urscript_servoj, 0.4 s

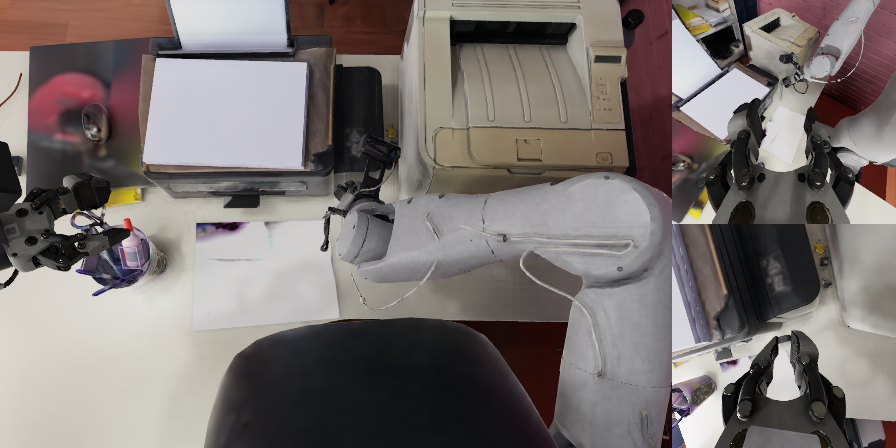R joints 25 -81 -49 -105 113 24 -46, 461 -45 140, 62 6 -78, -30 -91 -30, 16. L joints 103 -25 -134 -116 -27 -41 -67, 344 272 457, 38 -85 -36, -88 -46 16, 55. Camera 188 5 1017, 23 -1 -97, -4 -100 0
servoj([0.4440, -1.4186, -0.8485, -1.8324, 1.9641, 0.4219, -0.7979]) # right
rq_move(222) # right
servoj([1.7982, -0.4384, -2.3303, -2.0182, -0.4772, -0.7121, -1.1671]) # left
rq_move(138) # left

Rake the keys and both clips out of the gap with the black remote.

servoj([0.4217, -1.6730, -0.9450, -1.7531, 2.3172, 0.4528, -1.1677]) # right
rq_move(255) # right
rq_move(137) # left
